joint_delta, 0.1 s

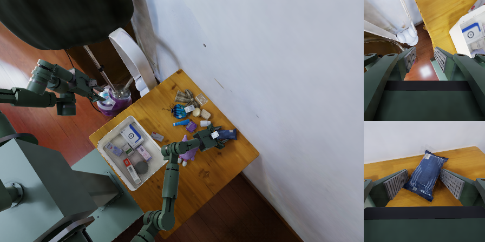R joints 150 -101 23 37 4 -61 -107, 745 -230 18, 72 -17 -67, -22 -98 0, 71. L joints -124 -99 127 -138 -24 154 -36, 370 293 171, 23 -11 -97, -42 -91 0, 42. Camera 391 -299 1239, 18 21 -96, 77 -64 0

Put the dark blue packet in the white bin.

R500500500500500500500493 L500500500500500500500502
